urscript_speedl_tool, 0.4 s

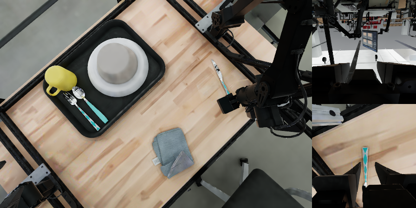R 300 663 98, 0 100 0, -92 0 -39, 32. L -266 314 -94, 73 1 68, -68 -3 73, 50. Camera 701, -1 99 12, 100 1 0

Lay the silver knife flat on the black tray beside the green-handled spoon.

speedl(in_tool([-0.003, -0.004, 0.039, 0.00, 0.00, 0.00]), a=5) # right
rq_move(157) # right
speedl(in_tool([0.000, 0.000, 0.000, 0.00, 0.00, 0.00]), a=5) # left
rq_move(94) # left
